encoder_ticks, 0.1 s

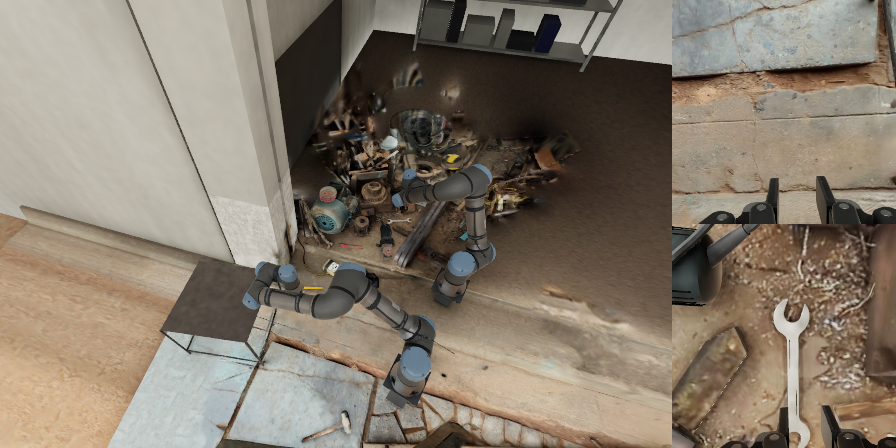R joints -116 -117 -109 -44 90 -62, 454 -644 295, 0 -1 -100, 59 -81 1, 26. L joints -79 -144 -56 -256 -90 -270, 603 262 327, -9 -2 -100, 98 19 -9, 29. Camera 35 817 1882, 34 -55 -76, -85 -53 0
734,713,808,1551,3070,1344,26,1148,409,1416,-861,1026,-1029,29

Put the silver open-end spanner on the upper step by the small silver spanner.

740,621,783,1665,3070,1349,26,1148,409,1416,-861,1026,-1029,30
